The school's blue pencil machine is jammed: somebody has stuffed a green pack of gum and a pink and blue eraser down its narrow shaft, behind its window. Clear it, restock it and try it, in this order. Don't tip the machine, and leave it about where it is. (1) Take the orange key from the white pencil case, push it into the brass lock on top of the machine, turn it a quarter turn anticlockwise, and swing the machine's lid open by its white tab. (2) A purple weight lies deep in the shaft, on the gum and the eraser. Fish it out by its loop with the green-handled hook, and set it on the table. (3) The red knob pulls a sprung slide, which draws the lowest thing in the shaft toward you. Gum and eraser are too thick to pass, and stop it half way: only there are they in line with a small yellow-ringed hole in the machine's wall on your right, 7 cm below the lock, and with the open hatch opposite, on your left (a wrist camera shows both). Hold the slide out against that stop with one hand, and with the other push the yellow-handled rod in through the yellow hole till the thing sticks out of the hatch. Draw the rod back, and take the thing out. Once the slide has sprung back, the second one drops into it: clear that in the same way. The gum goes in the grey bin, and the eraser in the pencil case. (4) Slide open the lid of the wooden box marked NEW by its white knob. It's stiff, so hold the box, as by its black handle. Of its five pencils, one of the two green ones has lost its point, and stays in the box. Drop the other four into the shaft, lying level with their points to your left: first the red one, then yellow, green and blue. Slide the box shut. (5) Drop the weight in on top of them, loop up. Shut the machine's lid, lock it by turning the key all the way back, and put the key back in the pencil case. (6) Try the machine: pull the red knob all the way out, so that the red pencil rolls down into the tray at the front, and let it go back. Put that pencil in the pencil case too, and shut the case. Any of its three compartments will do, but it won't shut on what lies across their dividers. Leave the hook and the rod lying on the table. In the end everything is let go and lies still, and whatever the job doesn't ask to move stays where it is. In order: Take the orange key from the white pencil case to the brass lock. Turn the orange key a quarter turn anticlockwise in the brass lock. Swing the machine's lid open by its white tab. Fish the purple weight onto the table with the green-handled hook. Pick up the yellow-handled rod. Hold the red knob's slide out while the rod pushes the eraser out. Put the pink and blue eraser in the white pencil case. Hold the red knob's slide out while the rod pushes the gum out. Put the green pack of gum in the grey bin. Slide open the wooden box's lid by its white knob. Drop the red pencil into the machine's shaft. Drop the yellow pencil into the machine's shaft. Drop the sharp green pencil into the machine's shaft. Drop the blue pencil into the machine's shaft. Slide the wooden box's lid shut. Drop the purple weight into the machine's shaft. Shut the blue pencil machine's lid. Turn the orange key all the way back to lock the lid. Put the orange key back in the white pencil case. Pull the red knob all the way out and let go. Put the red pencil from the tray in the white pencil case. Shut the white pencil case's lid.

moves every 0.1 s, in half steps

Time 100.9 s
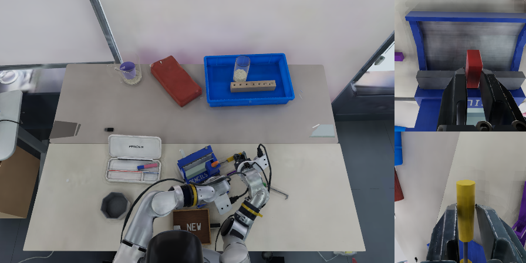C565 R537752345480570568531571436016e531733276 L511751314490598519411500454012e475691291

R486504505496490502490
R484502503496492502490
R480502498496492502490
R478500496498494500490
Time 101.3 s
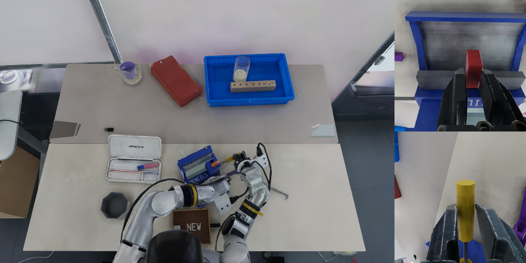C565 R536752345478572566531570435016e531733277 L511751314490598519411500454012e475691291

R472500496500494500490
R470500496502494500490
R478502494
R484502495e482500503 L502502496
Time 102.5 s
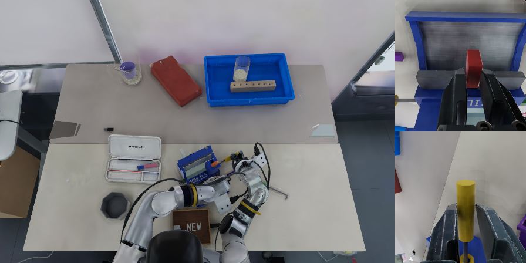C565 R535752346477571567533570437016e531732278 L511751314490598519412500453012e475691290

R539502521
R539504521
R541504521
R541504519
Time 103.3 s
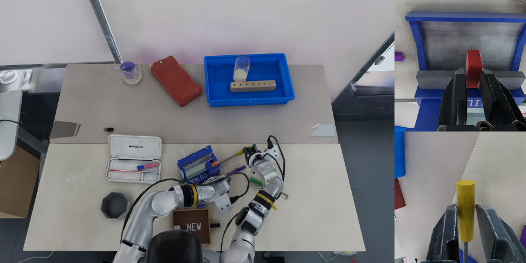C565 R546751352476571566533570437015e542724283 L511751314490598519411500453012e475691290

R514506507
R516504505
R516500507
R519498509
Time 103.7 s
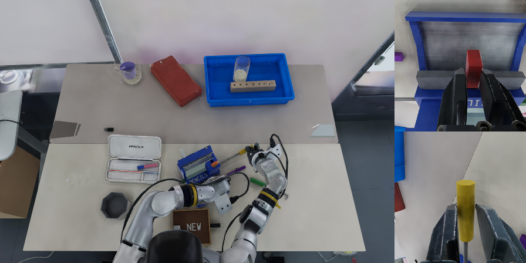C565 R548752353475571566534570437015e545721284 L511751314490598519411500453012e475691290

R517500509
R519502507
R518500505
R510500503
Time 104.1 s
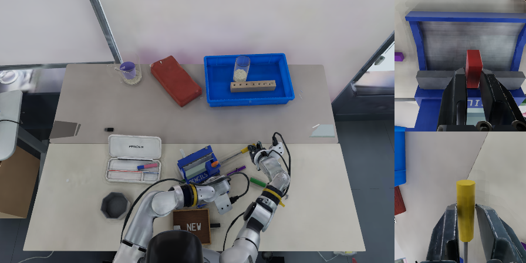C565 R551752355475571566534570437015e547718285 L511751314490598519411500453012e475691290

R506500500
R506498502
R506498502
R506496500
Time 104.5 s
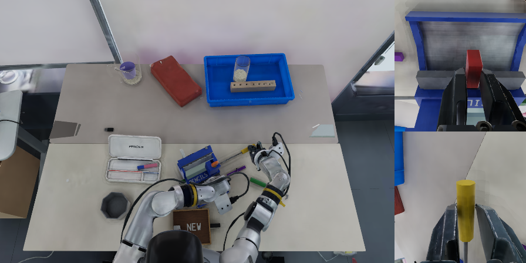C565 R551753355475572565534570437015e547717285 L511751314490598519411500453012e475691290

R506496500
R504496502
hold
hold
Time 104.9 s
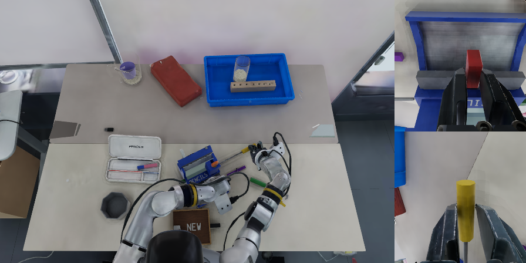C565 R551752355476571566533570437015e547717285 L511751314490598519411500453012e475691290

hold
hold
R515492481 L500500498498500500515
R531484462498498498490 L500500498498500500515
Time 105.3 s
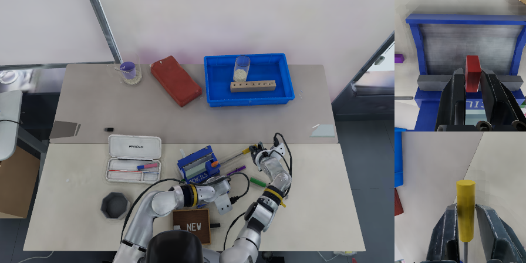C565 R553752353476572565534569436015e548717284 L511752313490598517411499454019e475691290

R547478433499484492490 L500500500500502500512
R551476416497468484490 L493496514
R548484399494454475490 L493464514
R538488393492444473490 L495434512
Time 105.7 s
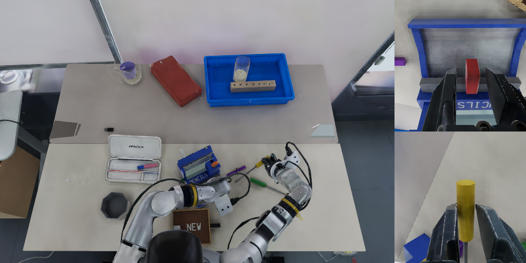C565 R563748338474577559553562442015e556715278 L511749313490598518411499455026e474689291

R518498399488434471490 L486426501499484490500
R507504406485432465490 L475436488492470477500
R486516421481430464490 L457460481487454465500
R475516434481430462490 L453476478485446459500
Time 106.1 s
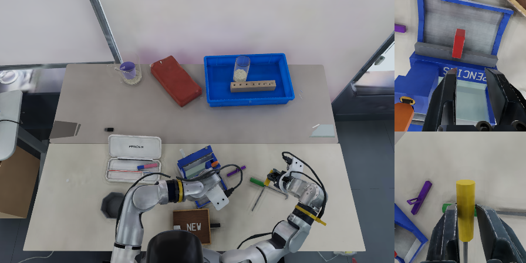C565 R565747324471586542583544466015e564708270 L505739313501599513422509437026e463683293

R466514445483430465490 L454488470485444457500
R474516444483432463490 L454486476485442455500
R476516444483432463490 L456486475487444455500
R480512446485434461490 L455482481487444455500
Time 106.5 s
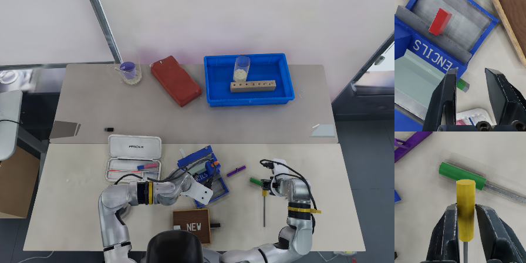C565 R560748315478595523597522503015e567702268 L495739310523597508456518412026e444687292

R480510448485436461490e509456487 L459486489489444455500
R482510450487436461490e507456490 L462488497489444455500
R481520456488444469490 L467500514489442455500
R477542460488450477490 L474506524492444453500
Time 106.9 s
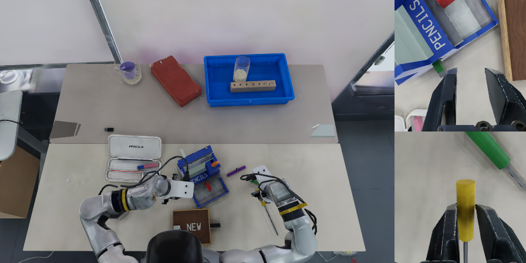C565 R556751307493599509592503539015e568696267 L487741309544589511495515401026e429698286

R493546481495472484490 L473512536494442453500
R502550496501488490490 L473510542494442453500e454550444
R506544502 L474508546494442453500e464546447
R510534507e500504502 L474510548494442453500
